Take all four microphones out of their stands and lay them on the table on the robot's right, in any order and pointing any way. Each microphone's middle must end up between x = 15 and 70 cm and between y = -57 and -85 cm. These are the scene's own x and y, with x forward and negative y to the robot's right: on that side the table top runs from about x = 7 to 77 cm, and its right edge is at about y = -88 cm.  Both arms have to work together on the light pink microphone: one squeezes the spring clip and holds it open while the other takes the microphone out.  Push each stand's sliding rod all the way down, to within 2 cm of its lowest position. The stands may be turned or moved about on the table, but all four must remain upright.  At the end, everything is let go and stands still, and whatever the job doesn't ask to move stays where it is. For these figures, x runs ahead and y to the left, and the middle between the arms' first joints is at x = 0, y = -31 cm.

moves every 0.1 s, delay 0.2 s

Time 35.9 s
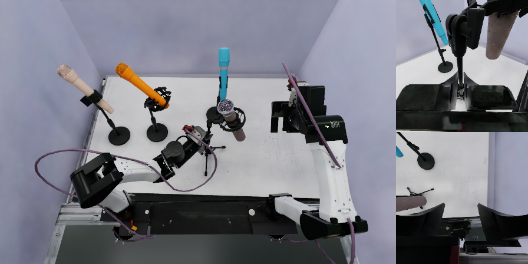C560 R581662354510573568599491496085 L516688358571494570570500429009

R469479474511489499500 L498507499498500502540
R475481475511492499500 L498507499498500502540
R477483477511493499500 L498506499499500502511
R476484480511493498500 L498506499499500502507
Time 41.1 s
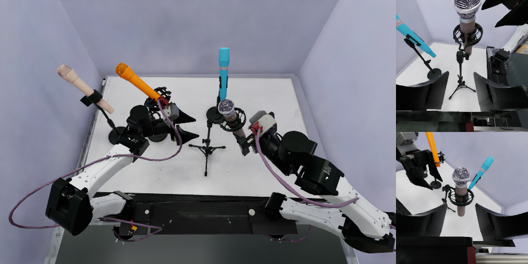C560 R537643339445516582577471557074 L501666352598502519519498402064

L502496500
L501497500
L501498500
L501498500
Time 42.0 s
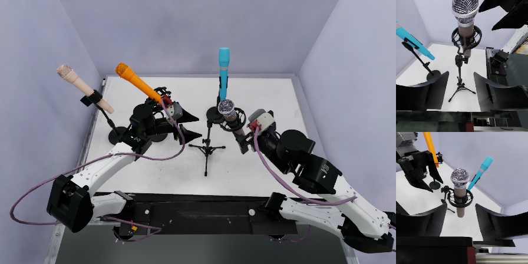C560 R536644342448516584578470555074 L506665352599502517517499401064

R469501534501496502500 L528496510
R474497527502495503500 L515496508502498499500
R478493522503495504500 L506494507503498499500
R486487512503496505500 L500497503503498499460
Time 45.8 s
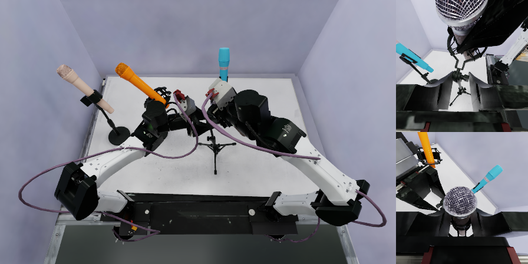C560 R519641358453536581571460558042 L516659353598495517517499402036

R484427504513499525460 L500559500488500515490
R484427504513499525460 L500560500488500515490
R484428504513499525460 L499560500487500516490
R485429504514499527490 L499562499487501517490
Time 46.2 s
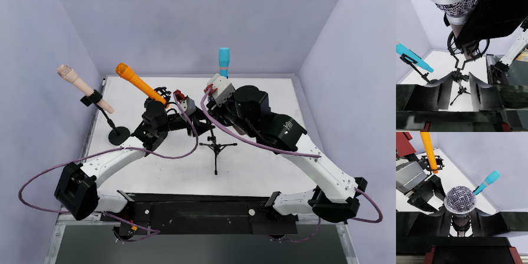C560 R517636358451534580571461559041 L516659353598495517517500402037

R482422504514500528490 L500563499487501517490
R482422504514500528490 L500564499487501517490
R483424504515500528490 L499565499487501517490
R485427504515499530490 L500568499486501518490
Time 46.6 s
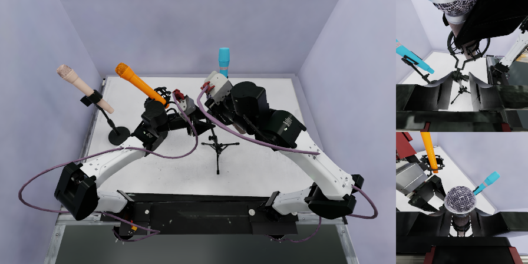C560 R516634358452537580570460560041 L516657353598493517518500402037

R485428504515499530490 L500569499486501518490
R485428505515499530490 L500569499486501518490
R485428505515499530490 L500569499486501518490
R485429504515499530490 L500569499486501518490
R485429505515499530490 L500569499486501518490
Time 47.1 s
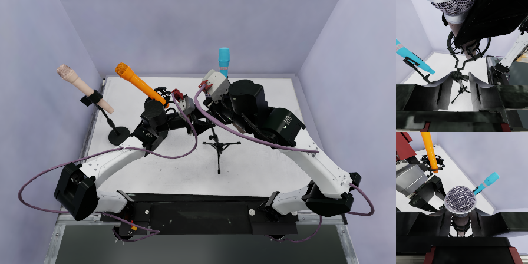C560 R516634358453537580569460560041 L516657353598493518518501402037

R485429505515499530490 L500569499486501518490
R485429505515499530490 L500569499486501518490
R485429505515499530490 L500569499486501518490
R485429505515499530490 L500569499486501518490
R482423505515499530490 L500570499485501518490
R482425505515500530490 L500572499485501519490
R482430506515500529490 L500576499484501520490
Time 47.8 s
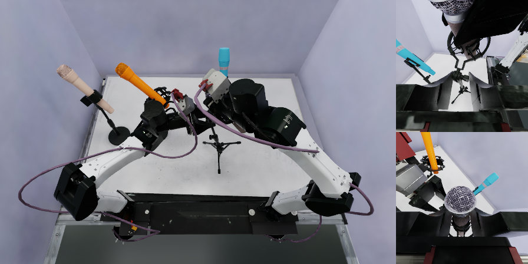C560 R516632358452537580569460560041 L516655353598491517518502402037

R483437507514500528490 L501583500482501521490
R484441508514500528490 L501584499481501521490
R484442508514500527490 L501584499481501521490
R484443508513501527490 L501585499481501522490
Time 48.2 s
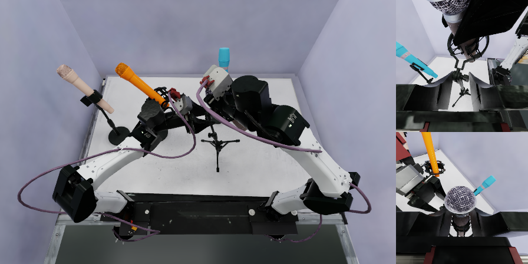C560 R515629357451535580570461560041 L516651353598488518518505402037

R484443508513500527490 L501585499481501522490
R484443508514500527490 L501585499481501522490
R484443508514500527490 L501585499481501522490
R483443508514500527490 L501585499480501522490
R484443508514500527490 L501586499480501522490
R484443508514500527490 L502586500480501522490
R484443508514500527490 L502586499480501522490
R500500500500500500490 L500500500500500500490
L500500500
L501506502
R497502502 L501511503497499503490
R496505503 L501516503497499505490
R497506504 L501516504496499505490
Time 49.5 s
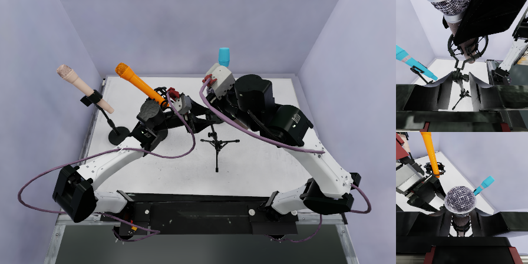C560 R516627356451534580570462560041 L516649352598485516517506402037

R497506504 L501516504496499505490
R498502505503500503490 L501509504498499504490
R500498506505500507490 L500501503500498504490
R504503507507500510490 L501506504498498506490
R506509508507500512490 L502513506496498509490
R507519510507500511490 L503524508493498511490
R507526513507501509490 L503532509491497513490
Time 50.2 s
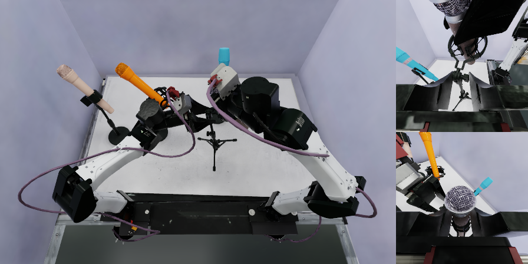C560 R517625356449529581572464559041 L516648352598485515517508402037

R506531514506501506490 L503539510489497513490
R505533515506501504490 L504543510489497513490
R503533514505501501490 L503545509489497511490
R500532512504501499490 L502546508490497509490
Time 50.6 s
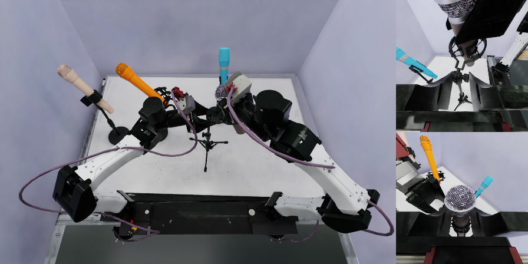C560 R521629356445517582577473557041 L517651352599493515515508401037

R498530510503501496490 L501547507490497508490
R497530509502500495490 L500549507490497508490
R498526509502500495490 L500545507490497508490
R498521508503500495490 L500544506489497508490
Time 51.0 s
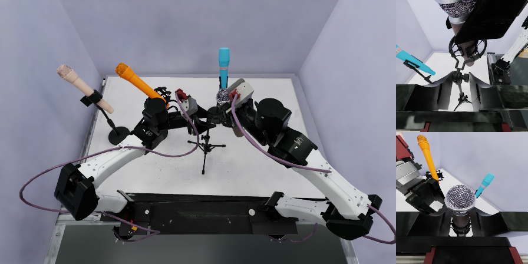C560 R522635357445513583579475556041 L517657353599497515515506401037

R498517508503500496490 L500542505489498508490
R498515507503500496490 L500542505489498509490
R499515507503500496490 L500544504488498510490
R499515507503500496490 L500546504487498510490
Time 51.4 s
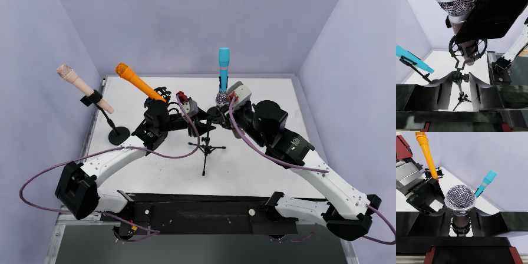C560 R522638357445514583579475556041 L517660353599498515516504401037

R498515507504500496490 L499548503487498510490
R498514507504500496490 L499548503487498511490
R499512506504500497490 L499546503487498510490
R499509506504500497490 L499542503488498510490
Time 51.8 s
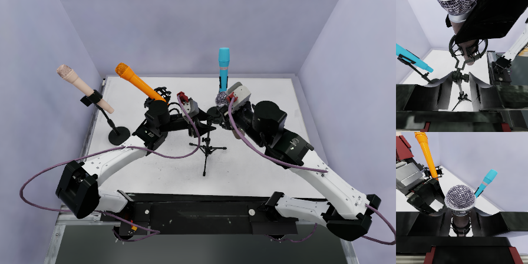C560 R522639358446515583579474556041 L518662353599499515516504401037

R499508506504500497490 L499541503488498510490
R499508506504500497490 L499541503488498510490
R499508506504500497490 L499541503488498510490
R499508506504500497490 L499541503488498510490
R499508506504500497490 L499541503488498510490
R499507505504500497490 L499539502488498509490
R499503504504500498490 L498535501489498508490
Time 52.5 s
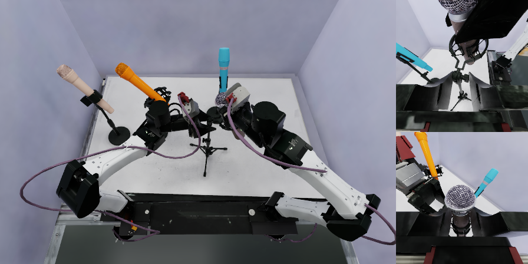C560 R522640358446516583578474556041 L518663354599500516516503401036

R499498504504500499490 L498530500491498507490
R499499503503500499490 L498530500491498507490
R500499503503500499490 L498530499491498507490
R500504504502500495490 L497538499489499509490
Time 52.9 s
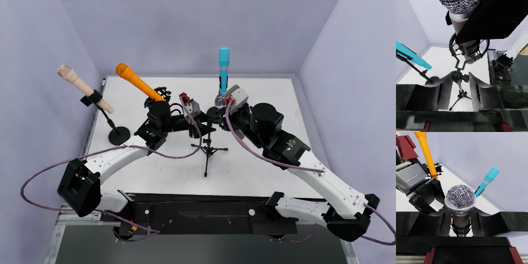C560 R522642358446515583578473556041 L518665354599502516516502401036

R501509505502501491490 L497545498487499511490
R500508506502501491490 L497552498485500513490
R500506506501501491490 L498558496484501515490
R498502506501501492490 L498557496484500514490
R497499506501501492490 L497556495484500514490
R496498507499502491490 L496554495484500514490
R496503508497503489490 L494553497484499514490
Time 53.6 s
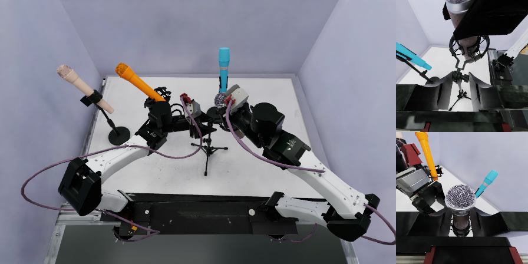C560 R521640358445514582578472556041 L518666354599502516516502401036

R496504509496504487490 L494553497483499514490
R498508509496504486490 L494552497483499513490
R501515508495505486490 L494552496484499513490
R503519507494505485490 L494552496484500513490
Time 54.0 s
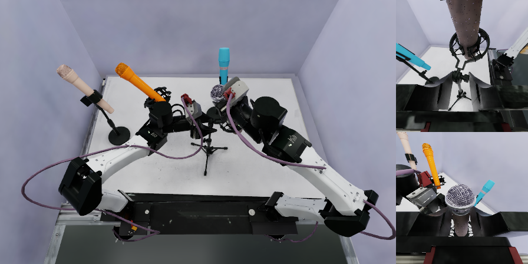C560 R518631358443508581577473557041 L519666354599502515515503401036

R504520507494505485490 L494552496484500514490
R504519507494506485490 L494552496484500514490
R504521507494506486490 L494552496484500514490
R505521507494506486490 L494552496484500514490
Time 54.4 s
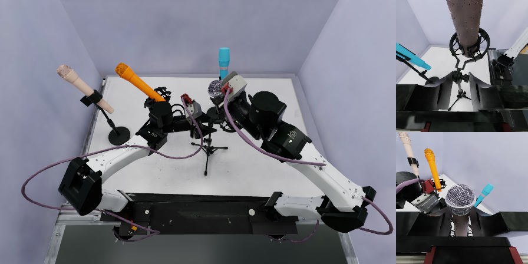C560 R515627359442507581577472558041 L519666354599502515515502401036

R505521508494506486490 L494552496484500514490
R505521508494506486490 L494552496484500514490
R506523507494506486490 L494552496484500514490
R507526507494506486490 L494552496484500514490
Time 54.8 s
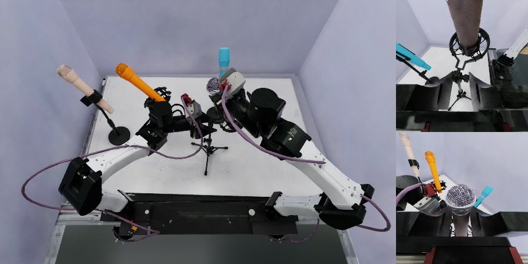C560 R514624359442507581577472557041 L519666354599502515515502401036

R508528507494506486490 L494552496484500514490
R508528507494505486490 L494552496484500514490
R508529507494505486490 L494552496484500514490
R508529507494505486490 L494552496484500514490
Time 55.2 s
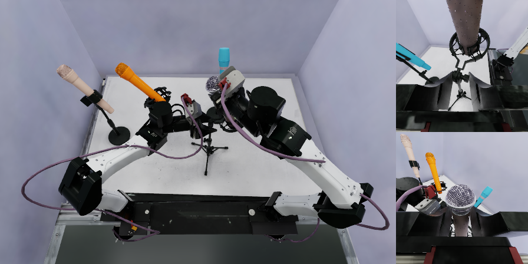C560 R514623359442507581577472557041 L519666354599502515515502401036

R508529507494506486490 L494552496484500514490
R508529507494506486490 L494552496484500514490
R508529507494506486490 L494552496484500514490
R508529507494506486490 L494552496484500514490
R508529507494506486490 L494552496484500514490
R507529506494505486490 L494552496484500514490
R507529505494504486490 L494552496484500514490
R508530505494504486490 L494553496484500514490
R508530504494503487490 L494552496484500514490
R508530504494503487490 L494552496484500514490
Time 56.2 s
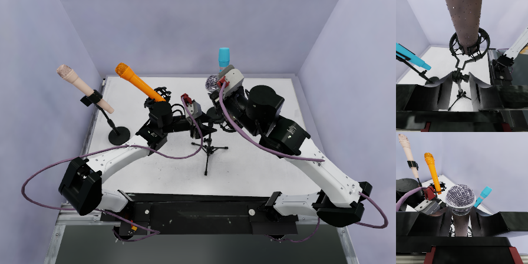C560 R514623360443508582578472556041 L519666354599502515515502401036

R508530504494503487490 L494552496484500514490
R508530504494503487490 L494553496484500514490
R508530504494503487490 L494552496484500514490
R508530504494503487490 L494552496484500514490
R508530503494503487490 L494552496484500514490
R507528503494503488490 L494552496484500514490
R507524501495502490490 L494553496484500514490
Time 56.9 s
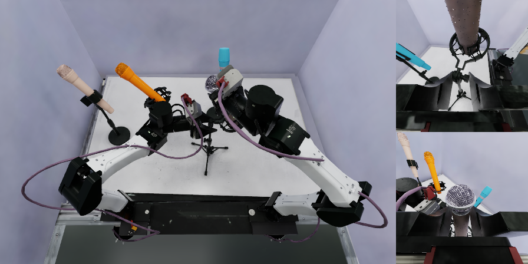C560 R513624360444509582577471556041 L519666354599502515515502401036

R507520500496502491490 L494552496484500514490
R507517500496502492490 L494552496484500514490
R507517500496502492490 L494552496484500514490
R501507498497500496490 L494552496484500514490
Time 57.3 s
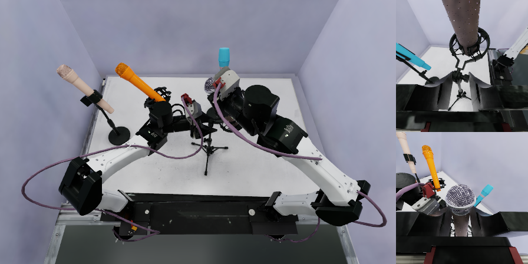C560 R513626360444512582576469557041 L519666354599502515515502401036

R494496496498498500490 L494552496484500514490
R492489497499498501490 L494552496484500514490
R490481498 L494552496484500514490
R488474498501498503490 L494552495484500514490
R487467497502498504490 L494552495484500514490
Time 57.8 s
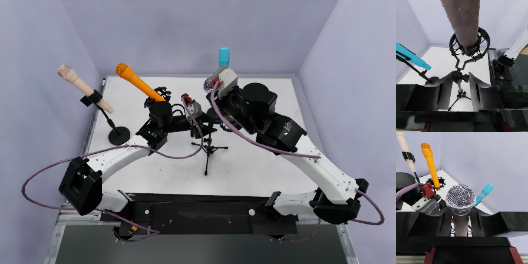C560 R513626361445515582576468557041 L519666354599502516516502401036

R489472496501498503490 L496543497487500511490
R491484498 L497533499490500509490
R493501500496500496490 L498529500492500508490
R495512500494500494490 L499526500493500507490
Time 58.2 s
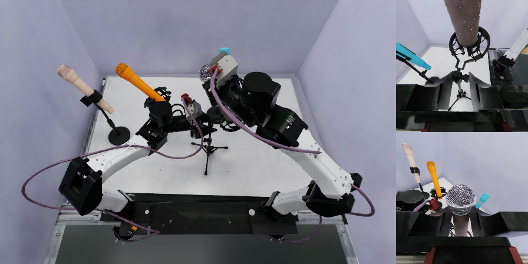C560 R509613361443506582577471556041 L519666354599502516516502401036

R497517498494499493490 L499523501494500507490
R498516497494499493490 L500521501494499507490
R499513496495499494490 L500519502495499506490
R498512496495499495490 L500516502496499505490
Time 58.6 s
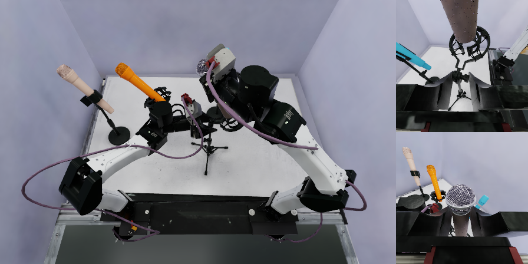C560 R507610362444507582578471556041 L519666354599502516516502401036

R498513497495500494490 L500516502496499505490
R497515498495500494490 L500516502496499505490
R498515498495500494490 L500516502496499505490
R499516497495499494490 L500516502496499505490
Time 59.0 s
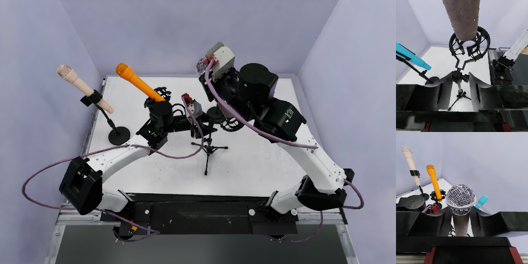C560 R507609362444508583578470555041 L519666354599503516516502401036

R500515496495499495490 L499516502496499505490
R500514496495499495490 L499516502496499505490
R500514496496499496490 L498515501496499505490
R499513496496499496490 L498515501496499505490
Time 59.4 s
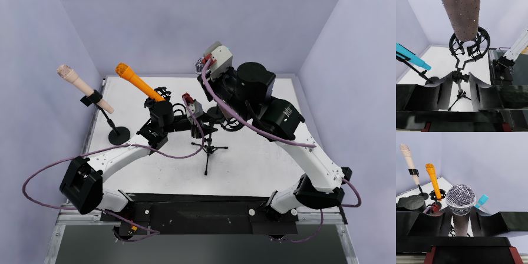C560 R507610363445509583578470555041 L520666354599503516516502401036

R499514496496499496490 L498515501496499505490
R499514496496499496490 L498515501497500504490
R499514496496498496490 L498515501497500504490
R499514496496498496490 L498515501496500504490
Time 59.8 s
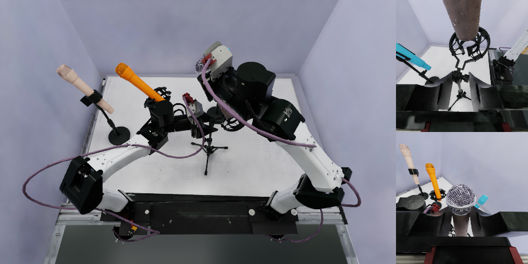C560 R507610363445510583578469555041 L520666355599503516516502401036

R499514496496499496490 L498515501496500504490
R499514496496498496490 L498515501496500504490
R499514496496498496490 L498515501496500504490
R499514496496498496490 L498515501496500504490
R499514496496498496490 L498515501496500504490
R499514496496498496490 L498515501496500504490
R499513496496498496490 L498515500496500504490
R499511496496499497490 L497515501497500504490
R498508497497499498490 L497515501496500504490
R498505498 L497515501496500504490
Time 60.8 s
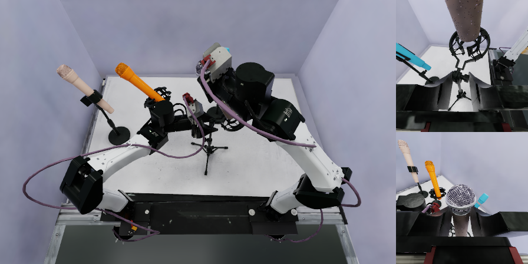C560 R507612362445512583577468555041 L520666355599503516516502401036

R497503498 L498515500496500504490
R497503498 L497515500496500504490
R497502498 L497515501496500504490
R497502498 L498515501496500504490
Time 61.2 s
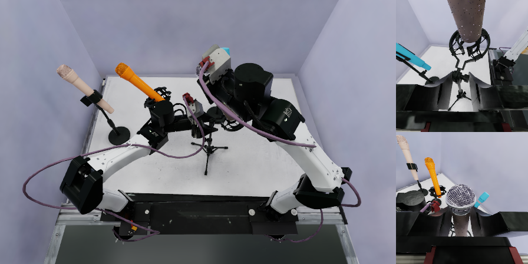C560 R507613362445514583576468556041 L520666355599503516516502401036

R497502498 L498515501497500504490
R508498504498499496490 L499502502501499501490
R519494509497498492490 L501488504505499498490
R531495515495498488490 L501489504505499498490
R540503518493498485490 L501489504505499498490
R538515515491497483490 L500489503505499498490
R533530512489495482490 L501482502505499498490
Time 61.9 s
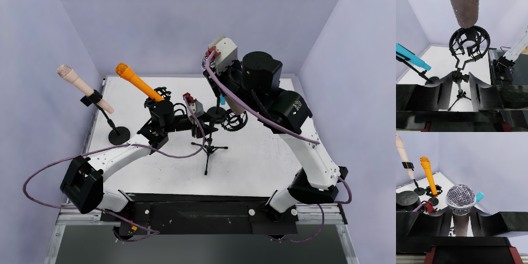C560 R511609365446516583576466556041 L520666355599503516516502401036

R530540511487494483490 L501476501505500498490
R530544510487493484490 L501469500505501498490
R520534507490494489490 L500469500505501497490
R517535505490493491490 L503465494506505496490
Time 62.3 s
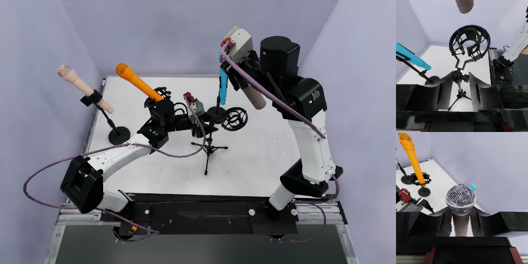C560 R527612372452529582571459557041 L520666355599505516516501401036

R518532503492494494490 L505461488507509495490
R523534504492494494490 L508457484507512495490
R521523503495496496490 L507457483508512493490
R517519504497495498490 L508459479509515492490
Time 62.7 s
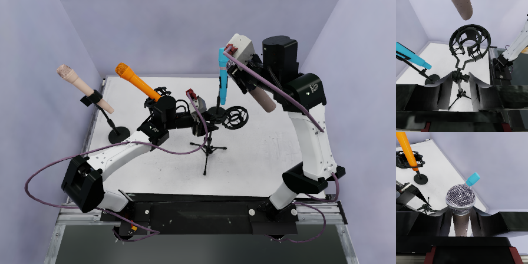C560 R534625376454545577565459563041 L521666356598509516516499401036

R514522505497495499490 L509460475510518491490
R517531506496495499490 L512461472510521491490
R515523506498497500490 L511461474510519491490
R513522506498496500490 L510462473510519491490
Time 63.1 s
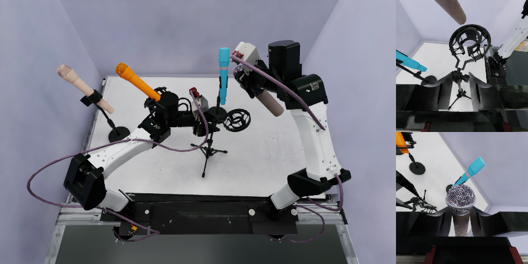C560 R540633378455552573563460567041 L522665354599511509510497400036

R512521506499496501490 L510463473510520491490
R515528507497496501490 L511463472510521491490
R513524505498497501490 L509463475510519491490
R512524506498496501490 L509464475510519490490
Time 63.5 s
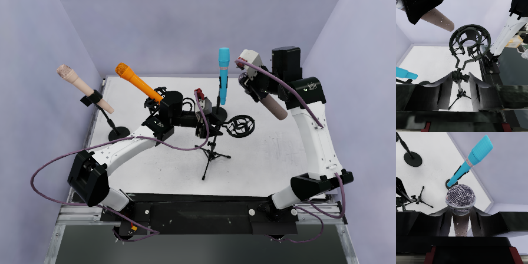C560 R547645381457558569562464570041 L526665349599511494495496400036

R511526506498496501490 L509465474510520490490
R514531506497496500490 L510465474510522490490
R513525505497497500490 L508465476510519490490
R512525505497496500490 L507468476509519491490
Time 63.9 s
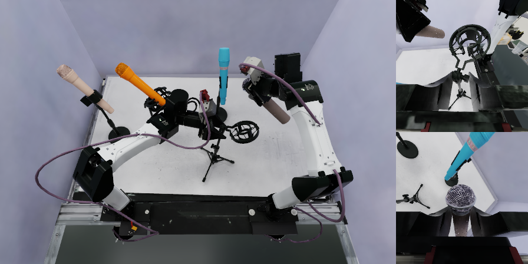C560 R553656384458563565561467572041 L529665345598511482482496402036

R511528506496496500490 L507472475508520491490
R514538508494496500490 L509475474507522492490
R512535506493497500490 L506475477507519491490
R511539508492496500490 L502484480506515493490
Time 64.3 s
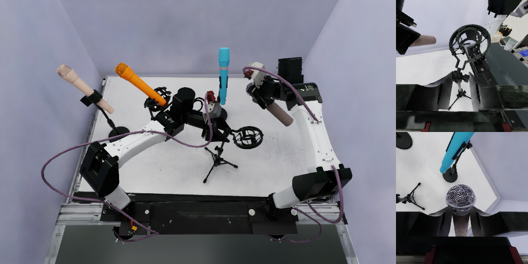C560 R559663385459566563560468573041 L533666341595510469469496405036

R511541508492496499490 L499492483505512494490
R514546508491496499490 L500501485503511495490
R512539506492497500490 L500502487502510496490
R512539506491497499490 L500507488501509497490
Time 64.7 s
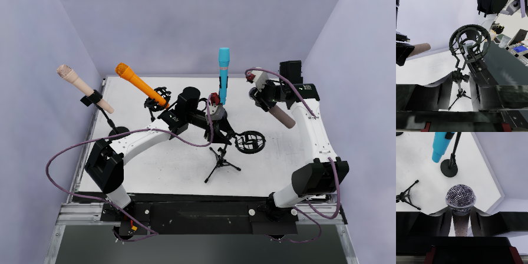C560 R564673388461571558559471575041 L534666338591509461461498408036

R511540506490496499490 L499511489500507498490
R513546507489496499490 L499516489499506499490
R511540504490497499490 L500515490499505500490
R512540502489497499490 L500521492495504504490
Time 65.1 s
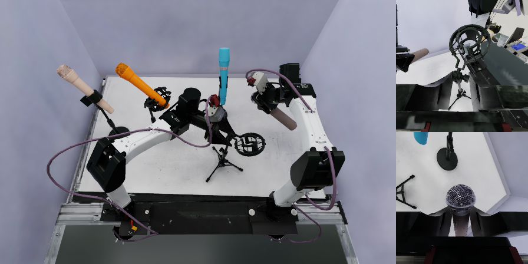C560 R569684391463577552558475578041 L535667337590507457456501410036

R512540501489496498490 L499527492492503507490
R515546503487497497490 L499534492490503509490
R513539501488498498490 L499535492490503510490
R514537501488498497490 L498542492487503512490
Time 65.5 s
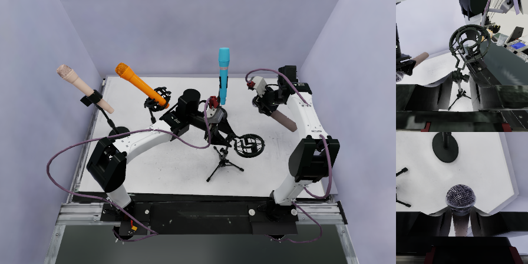C560 R573695394465582545555480581041 L535667337589506456455502411036

R516533502489498495490 L498548492485502514490
R519536503487498494490 L498554491483502516490
R516531500488499495490 L497553491483502517490
R517534497487499495490 L495558489482502517490
